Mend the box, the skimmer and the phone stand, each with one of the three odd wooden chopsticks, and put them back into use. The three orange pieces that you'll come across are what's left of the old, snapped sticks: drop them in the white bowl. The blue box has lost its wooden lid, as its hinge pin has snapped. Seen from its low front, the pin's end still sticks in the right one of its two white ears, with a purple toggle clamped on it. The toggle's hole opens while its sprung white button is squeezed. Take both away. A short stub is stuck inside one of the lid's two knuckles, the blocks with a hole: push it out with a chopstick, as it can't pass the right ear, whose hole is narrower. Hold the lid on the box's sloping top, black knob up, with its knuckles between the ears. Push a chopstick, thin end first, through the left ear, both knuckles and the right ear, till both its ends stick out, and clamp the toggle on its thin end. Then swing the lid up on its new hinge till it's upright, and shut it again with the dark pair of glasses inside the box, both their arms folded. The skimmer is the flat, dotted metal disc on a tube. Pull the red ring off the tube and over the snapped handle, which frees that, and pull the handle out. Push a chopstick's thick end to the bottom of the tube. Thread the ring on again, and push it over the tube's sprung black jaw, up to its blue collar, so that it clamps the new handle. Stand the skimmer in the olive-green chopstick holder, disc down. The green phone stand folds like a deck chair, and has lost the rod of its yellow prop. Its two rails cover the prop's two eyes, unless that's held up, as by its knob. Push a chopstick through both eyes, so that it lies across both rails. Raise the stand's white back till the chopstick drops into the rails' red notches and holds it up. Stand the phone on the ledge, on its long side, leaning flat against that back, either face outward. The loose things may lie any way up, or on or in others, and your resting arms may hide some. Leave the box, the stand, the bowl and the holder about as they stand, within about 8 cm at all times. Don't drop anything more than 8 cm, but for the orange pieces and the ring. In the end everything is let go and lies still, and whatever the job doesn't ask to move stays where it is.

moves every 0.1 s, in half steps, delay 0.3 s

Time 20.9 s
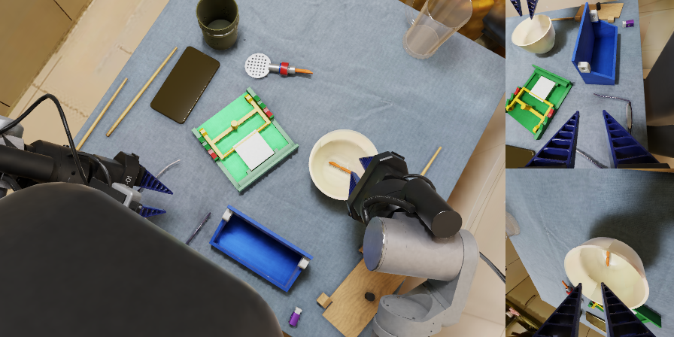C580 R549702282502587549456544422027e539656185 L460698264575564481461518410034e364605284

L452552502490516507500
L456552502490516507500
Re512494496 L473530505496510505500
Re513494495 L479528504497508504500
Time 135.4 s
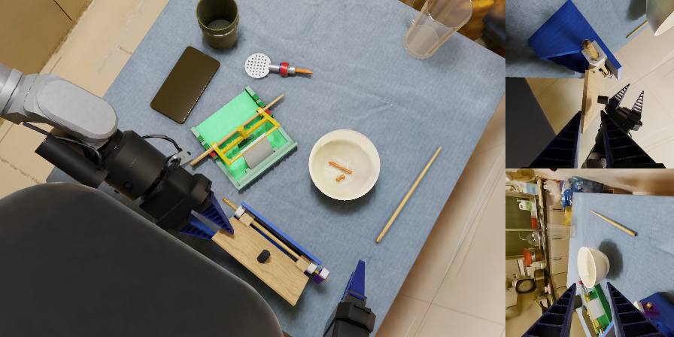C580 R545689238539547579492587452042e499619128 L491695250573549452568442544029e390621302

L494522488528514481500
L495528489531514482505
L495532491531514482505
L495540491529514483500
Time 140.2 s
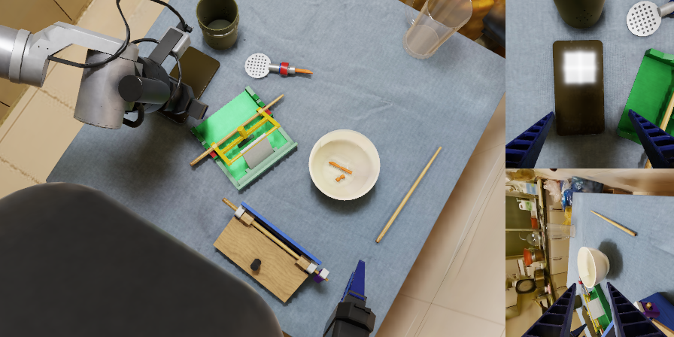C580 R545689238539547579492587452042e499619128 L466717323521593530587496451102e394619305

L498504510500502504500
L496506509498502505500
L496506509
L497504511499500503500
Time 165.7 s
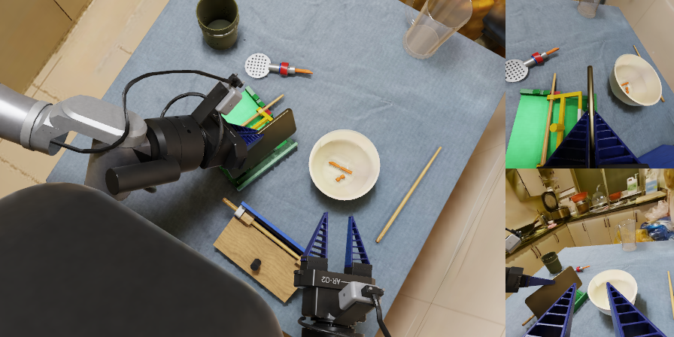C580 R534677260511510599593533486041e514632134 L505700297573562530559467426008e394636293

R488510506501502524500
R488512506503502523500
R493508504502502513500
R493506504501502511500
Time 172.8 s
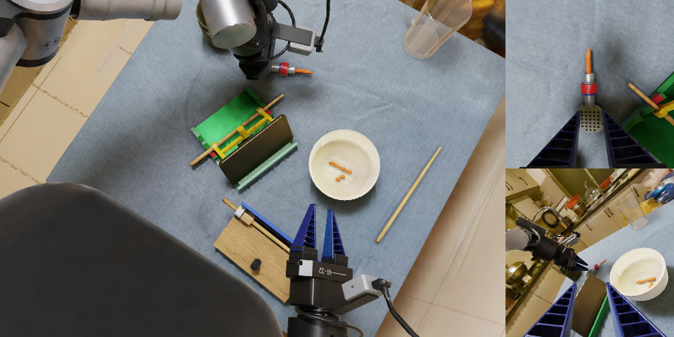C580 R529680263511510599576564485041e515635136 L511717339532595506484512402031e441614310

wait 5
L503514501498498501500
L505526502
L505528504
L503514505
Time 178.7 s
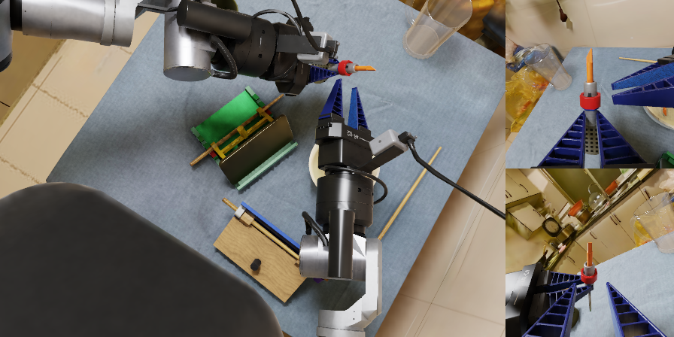C580 R541682315511504599575565489041e529658180 L540686323587550502487526404016e421619311

L504496498
L502496499
hold
hold
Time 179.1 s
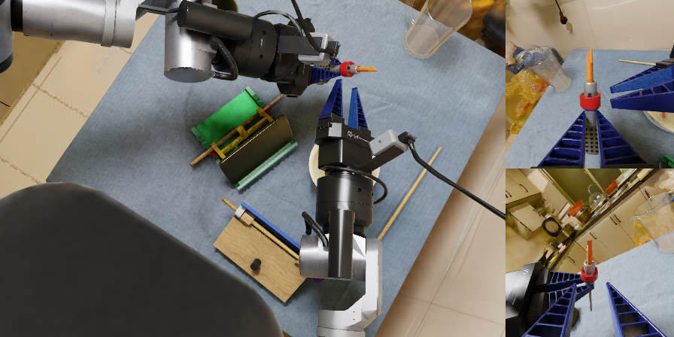C580 R541682315511504599575565489041e529658180 L540686323587549502487526404016e421619311

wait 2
R501498511
R501498520
R503496523
R503498519
R502500517
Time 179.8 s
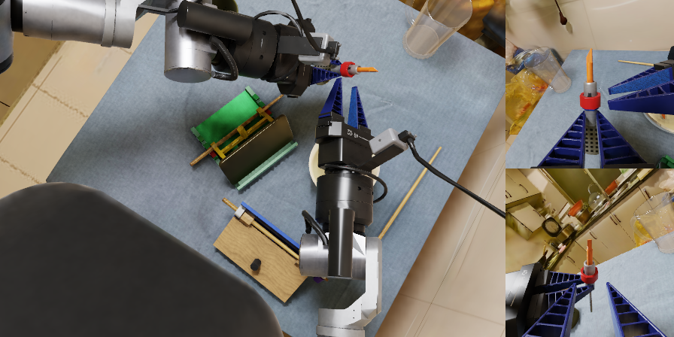C580 R541682317511504599575566489041e529658181 L540686322587549502487526404016e421619311

R502500513497502499500
R502500513
R501496515
R502500513
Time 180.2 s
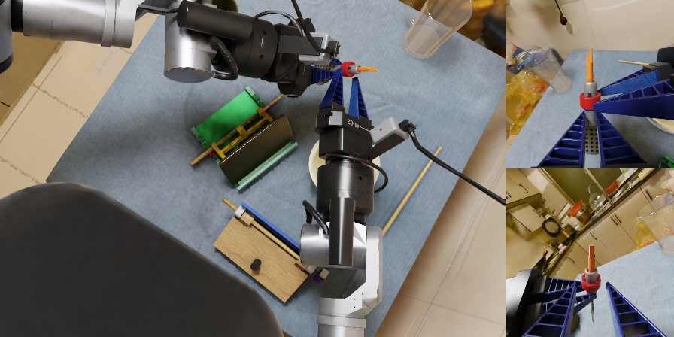C580 R542682320512505599574566488041e529659185 L540686322587549502487526404016e421619311

R501502506499500498460
R501502502500498500460
R501500502500498500474
R501500502499500498476
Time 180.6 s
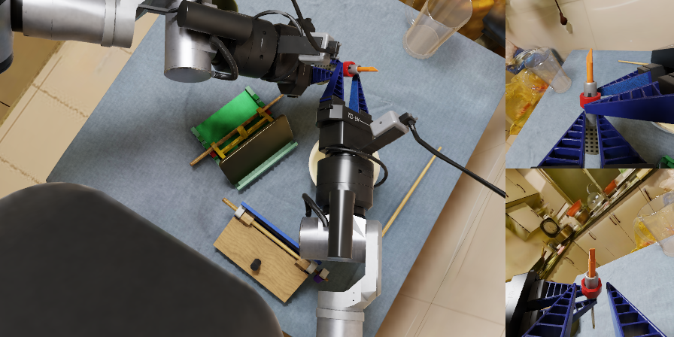C580 R542682322512505599574566488026e529659186 L540686322587549502487526404016e421619311

R501502502499500498476
R502502499500500500476
hold
hold
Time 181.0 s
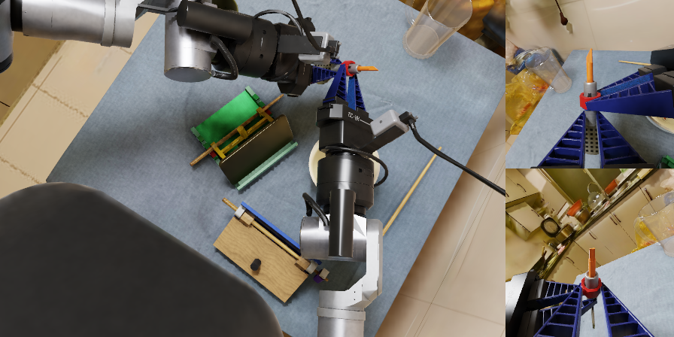C580 R542681322511505599575566488025e529659187 L540686323587549502487526404016e421619311

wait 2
R507494496
R512486494
R515480494
R517478494
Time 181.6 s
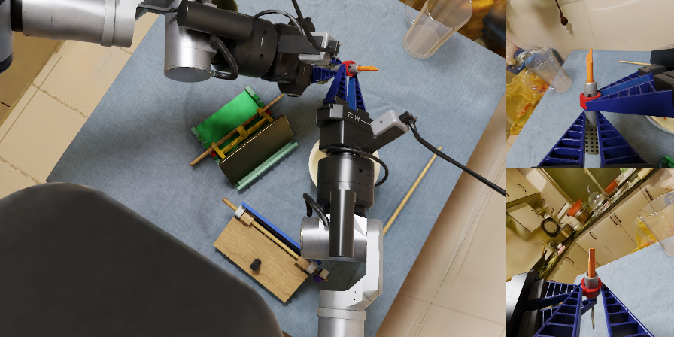C580 R543681322511505599575566488025e530659186 L541686322587549502487526404016e421619311

R517476494
R518476491
R523470488
R527462486
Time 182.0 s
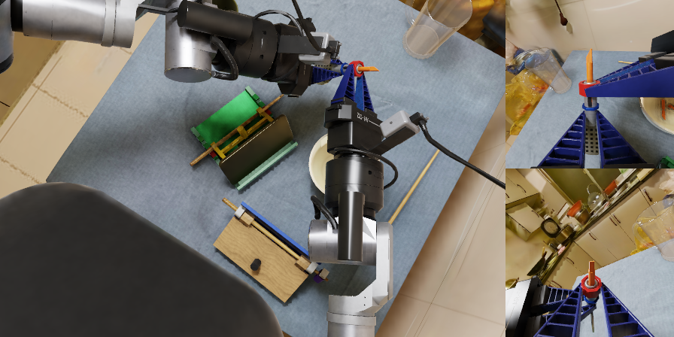C580 R546677320511505599574566488025e534657184 L541685322587549502487526404016e421619311

R525456487
R525456487
R512472494
R500488500
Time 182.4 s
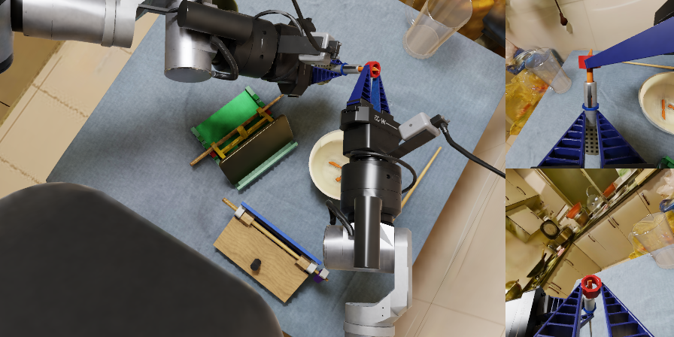C580 R552671317512506599574566487025e539655181 L541686322587549502487526404016e421619311

R495496503
R494496501
R494496501
R494496501
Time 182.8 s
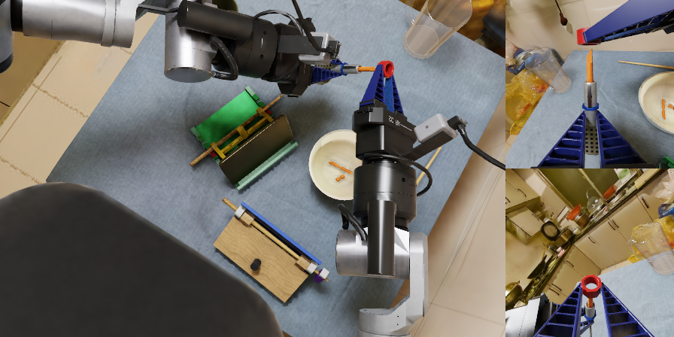C580 R553669317512505599575565488025e542654180 L541686322587549502487526404016e421619311

R496496500
R498498501
hold
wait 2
R494490496485502506490
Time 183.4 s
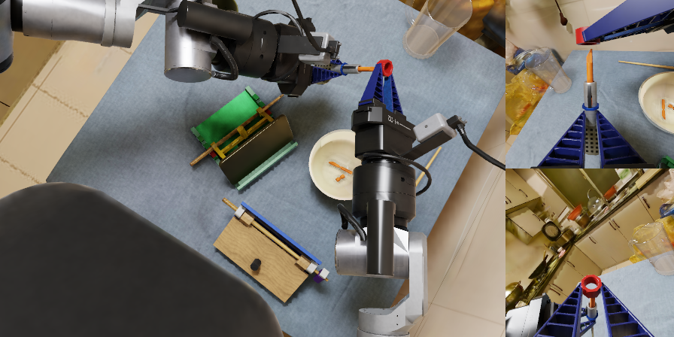C580 R553669316512508599574566486025e543654180 L541686322587549502487526404016e421619311

R487478493471504513490
R479458495469504514490
R479460495467504515490
R482460496467506515490
R485458497469506514490
R482462496470504515490
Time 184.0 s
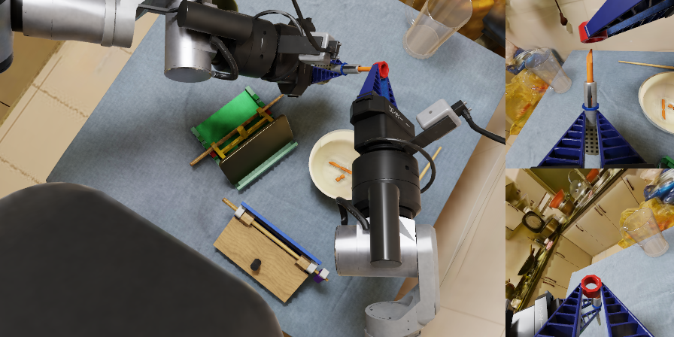C580 R549665314513535593565568465025e548651186 L541686322587549502487526404016e421619311

R484466495469504514490
R485474492469506514490
R482480491469506514490
R481494485467506515490
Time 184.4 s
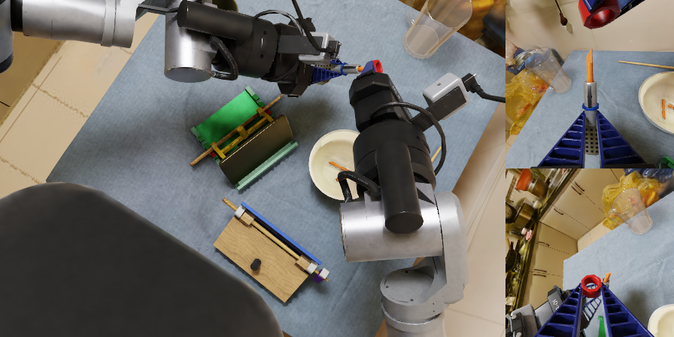C580 R546660312511558580555564446025e554647201 L541686322587549502487526404016e421619311

R480502483467506515490
R477522476467506515490e516466544
R474536471467506515490e519468528
R478552466471504510490
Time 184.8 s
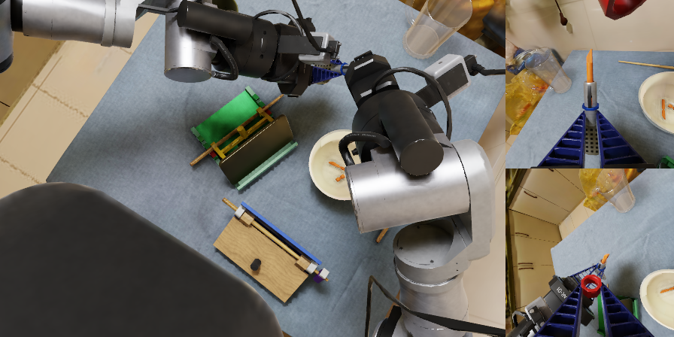C580 R540660308506577563546554430025e556641214 L541686322587549502487526404016e421619311

R476556467478502509490
R473562464479502511490e510496493
R485540479486502507490e523482493
R490538480487502502490
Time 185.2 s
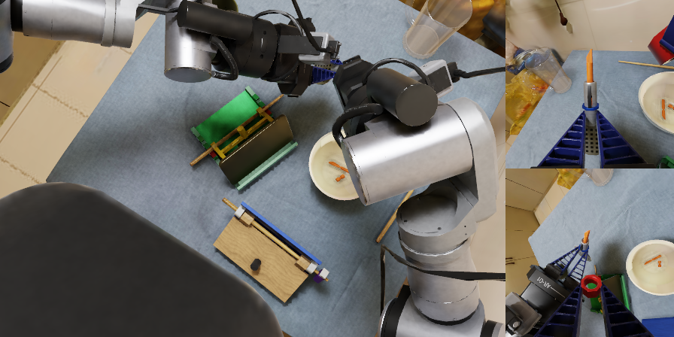C580 R535670302500588547540543419025e558638218 L541686322587549502487526404016e421619311

R480548474483504506490
R475562464478504509490e505498497
R485542476485502506490e516486496
R489542479487502505490
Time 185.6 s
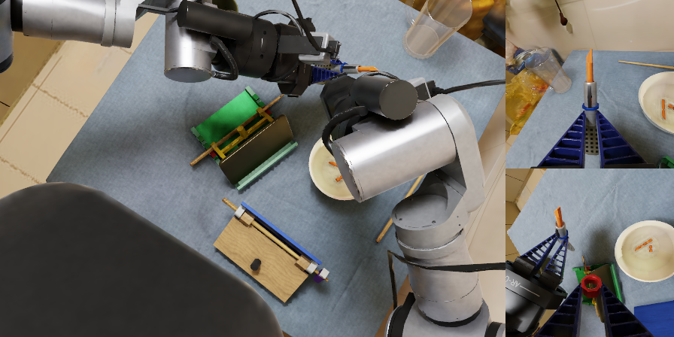C580 R531678297498592539537537415025e559637217 L541686322587549502487526404016e421619311

R479552472483504506490
R473564464478504509490
R483542475486502507490e509492500
R485542476486502507490e513488500
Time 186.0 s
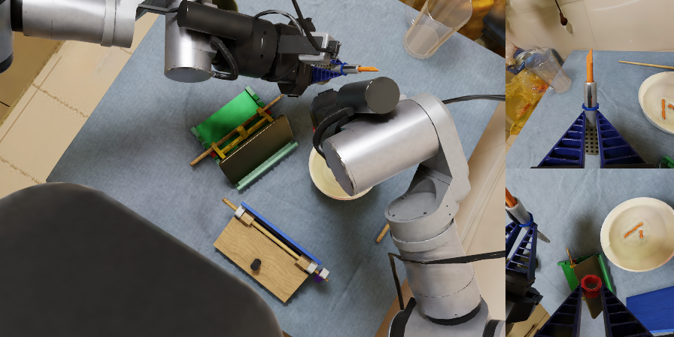C580 R527688292493596528533529410025e559637217 L541686322587549502487526404016e421619311

R484552472482502505490
R476562465480504508490
R483540475486502507490
R485542474485502506490
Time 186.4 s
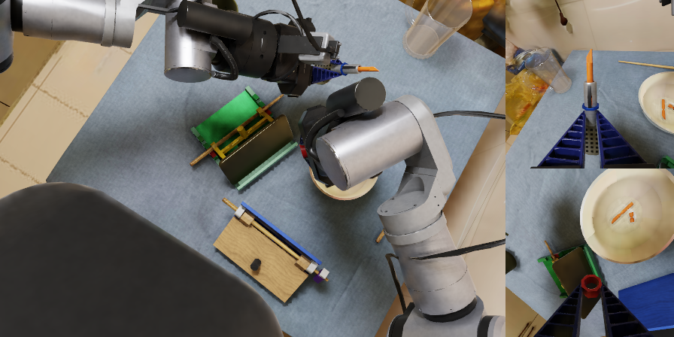C580 R522699286488598515530518406025e558638217 L541686322587549502487526404016e421619311

R478552471483504506490e491502509
R473562464480504508490e488504508
R489540479487502505490
R487542484489502505490
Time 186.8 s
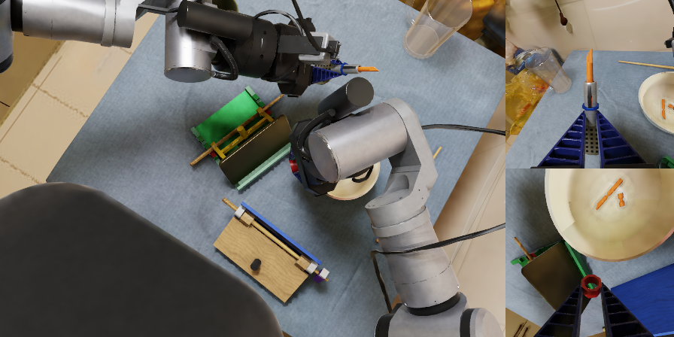C580 R517709280482598503527508404025e555640218 L541686322587549502487526404016e421619311

R485558479488502506490
R489546479488502504490
R497536490
R500542500
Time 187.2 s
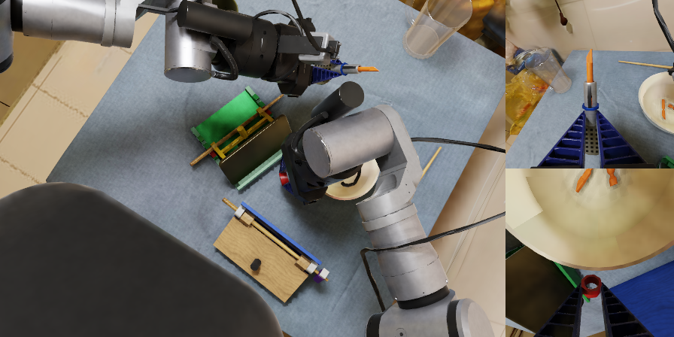C580 R515718276479598496526502404025e553641220 L541686322587549502487526404016e421619311

R501530497498500501514
R502510495498500501514
R500500500500500500512
hold
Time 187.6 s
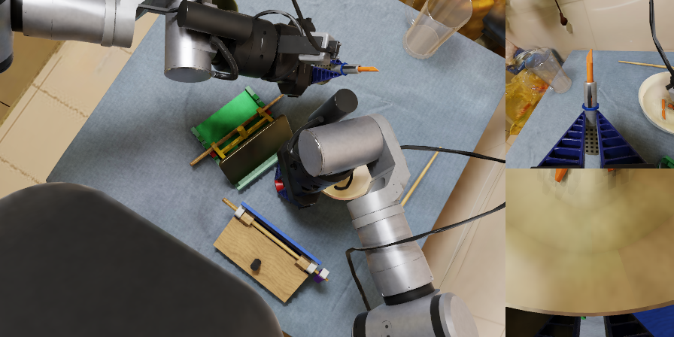C580 R514725275478597494526500403026e550643220 L541686322587549502487526404016e421619311

hold
hold
hold
hold
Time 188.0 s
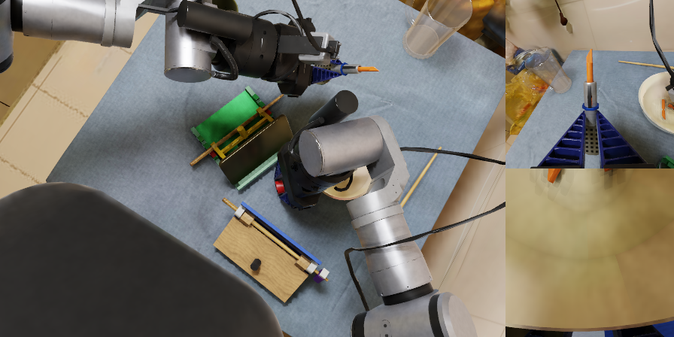C580 R514725275478597494526500403037e551642220 L541686322587549502487526404016e421619311

hold
R505472502
R513444504
R523424518505500502485
R527418527508502503485
R534414536511502503491
R537410542513502504500
R542414548515504503500
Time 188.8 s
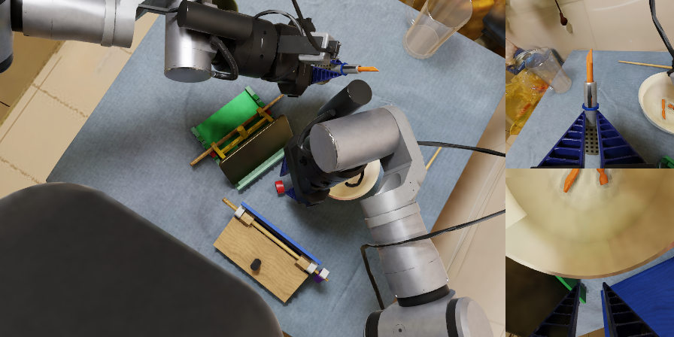C580 R519709278476597497525503403023e556638220 L540686322587549502487526404016e421619311

R544420551516506505500e538452508
R550426558517506507500e538450508
R558432560518506504500
R559436562519508506500
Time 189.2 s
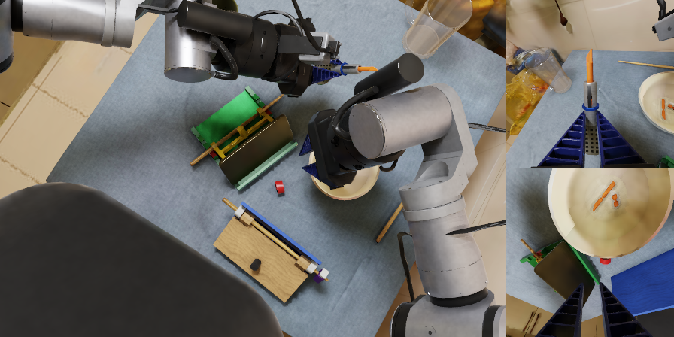C580 R526694286473596506521513403023e561632221 L540686322587549502487526404016e421619311

R559436567520508508500
R561438567520508508500
R561438566522508507500
R562438565519508506500
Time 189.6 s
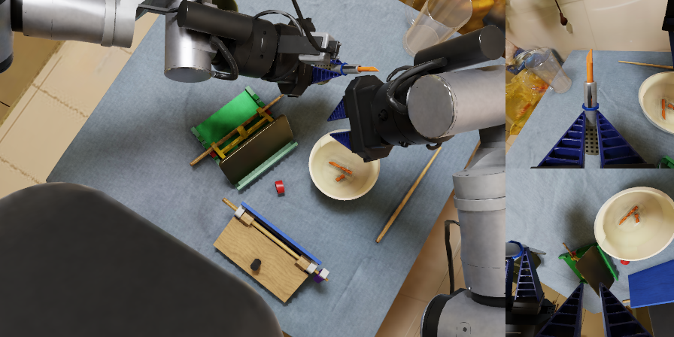C580 R538679301468592522516528405023e566624223 L540686322587549502487526404016e421619311

R561438566520508508500
R537462542512506505500
R513488512
hold
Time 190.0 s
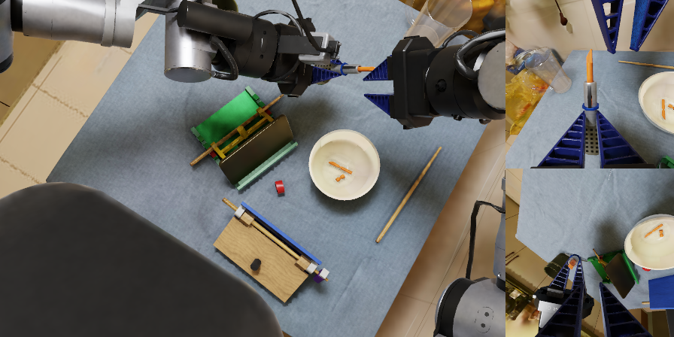C580 R549668313466587535511541409023e568619226 L540686322587549502487526404016e421619311

hold
hold
R494514505
R489528510502498499500
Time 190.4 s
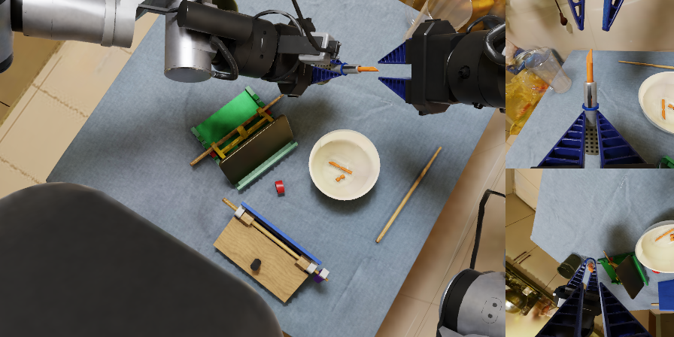C580 R550667314465586537509542410023e567618228 L540686322587549502487526404016e421619311

R489530510
R495526507
R495520507
R496516505
R496514505
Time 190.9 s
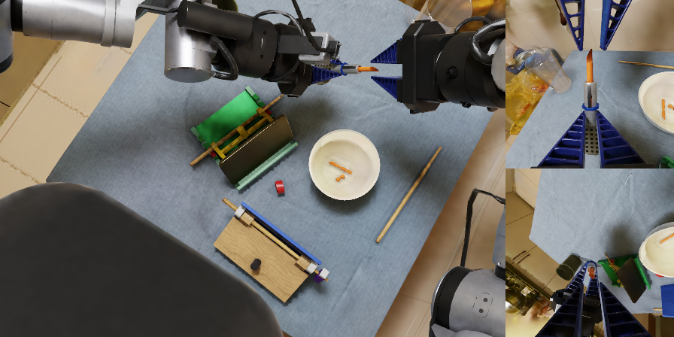C580 R548672316465586537510543410023e566619229 L540686322587549502487526404016e421619311

R497514504
R497514504
R499514503
R499512503
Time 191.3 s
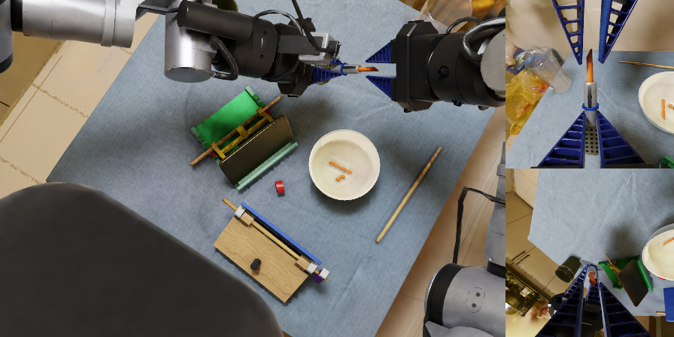C580 R547674317465586537510543410023e565620229 L540686322587549502487526404016e421619311

R498508501500500500477
R500504500500500500477
R502504499500500500490
R502502499500500500495
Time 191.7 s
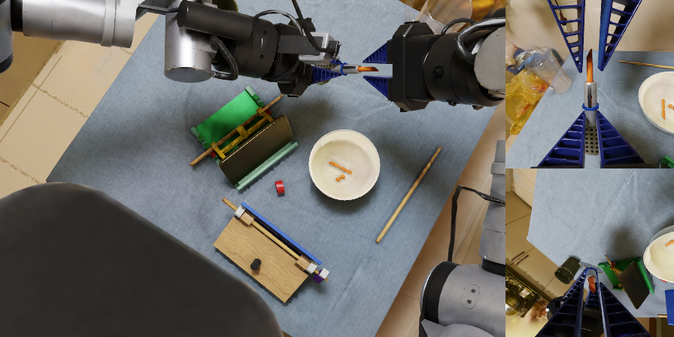C580 R547675318465586537510543410008e564620230 L540686322587549502487526404016e421619311

R502502499500500500495
R502502499500500500495
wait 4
R507494496
R512486494
R519480493
R519480493
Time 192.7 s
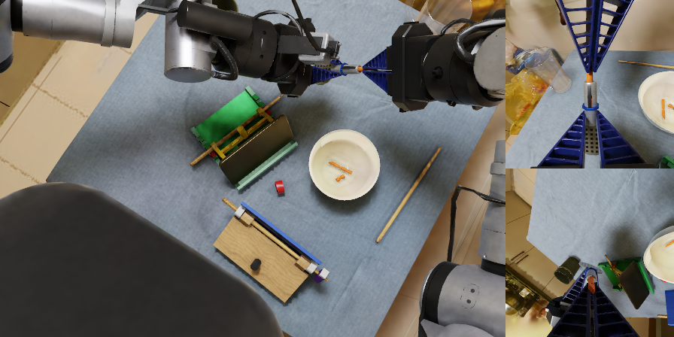C580 R547675318465586537510543410006e564620230 L540686322587549502487526404016e421619311

R519478493
R519478493
R524470490
R529464487
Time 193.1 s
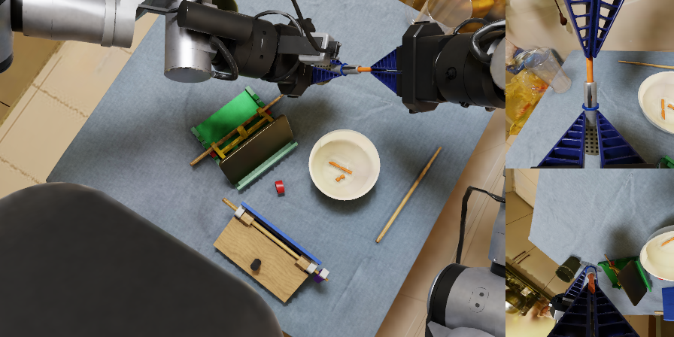C580 R550672316465586537510543410006e566618229 L540686322587549501487526404016e421619311

R519474493
R504488500
R496496502
R496496502
